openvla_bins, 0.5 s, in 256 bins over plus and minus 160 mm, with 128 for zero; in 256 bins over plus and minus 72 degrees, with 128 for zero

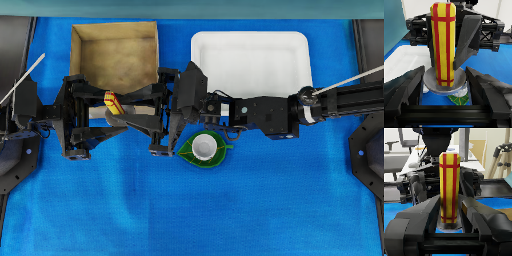R -125 -32 600, -100 -7 4, 8 -95 29, 20. L -131 -27 621, 100 -9 3, 9 96 -28, 53. Camera 798, 0 -28 -96

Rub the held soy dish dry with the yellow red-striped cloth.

124 127 127 128 128 128 0 128 129 130 128 128 128 46
